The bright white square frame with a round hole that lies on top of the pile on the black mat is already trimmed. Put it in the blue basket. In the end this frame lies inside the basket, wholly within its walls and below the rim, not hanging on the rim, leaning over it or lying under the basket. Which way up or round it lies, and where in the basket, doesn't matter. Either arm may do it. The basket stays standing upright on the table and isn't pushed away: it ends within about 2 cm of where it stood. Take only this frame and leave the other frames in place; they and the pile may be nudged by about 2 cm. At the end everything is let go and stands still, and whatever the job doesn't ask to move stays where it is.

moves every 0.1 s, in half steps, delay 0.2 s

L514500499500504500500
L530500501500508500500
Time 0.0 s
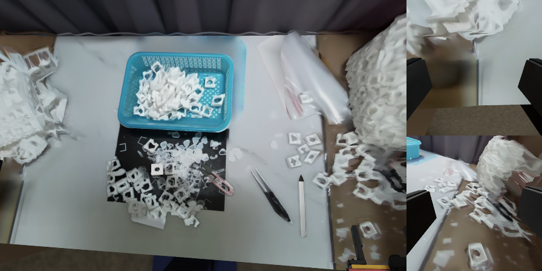C575 R576633241503535594596472508078e571603107 L364633269502600501600498494078e358612224

L564498501502522498500
L592498502504536498500
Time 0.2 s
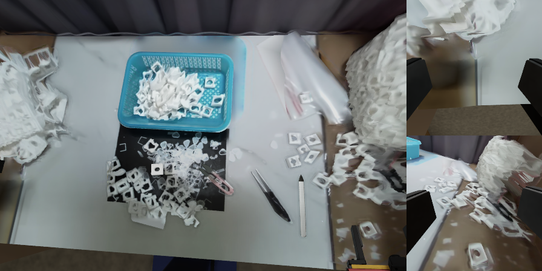C575 R576633241503535594596472508078e571603107 L366633269502600501600499492078e359612224

L608502503504550496491
L616502503504560496491
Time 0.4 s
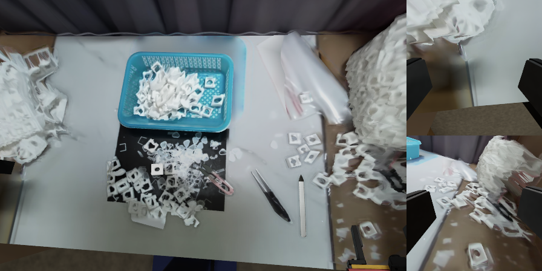C575 R576633241503535594596472508078e571603107 L374633269502600502598498481078e362612225

L612502501504564496492
L606506501504564496494
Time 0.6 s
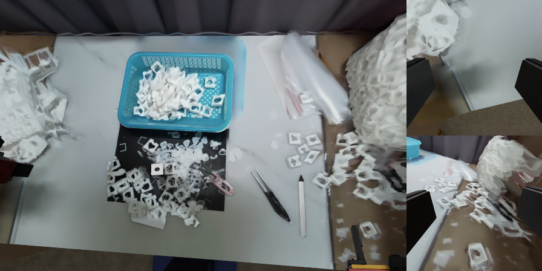C575 R576633241503535594596472508078e571603107 L387633270505600503592497461071e366611226

L600508501506562498492
L600508501506562498493
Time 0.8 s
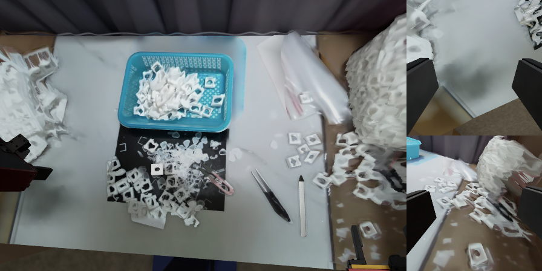C575 R576633241503535594596472508078e571603107 L399634270507600503579496439066e370610227

L604512501504562496492
L606516501504564496493
